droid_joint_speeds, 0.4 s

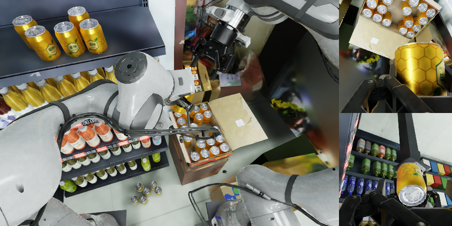R joints -82 41 103 -103 -2 82 -99, 444 -159 -58, -41 49 -77, -79 -61 4, 89. L joints -34 -29 -9 -147 -11 151 10, 372 -81 -120, 37 -38 -85, 72 69 1, 66. Camera -21 -4 410, 55 -5 -84, -8 -100 0

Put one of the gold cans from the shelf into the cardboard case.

[0.02, 0.03, 0.00, 0.01, 0.01, -0.02, 0.00, 0.00, 0.01, 0.10, -0.01, 0.07, 0.02, 0.00, -0.01, 0.71]
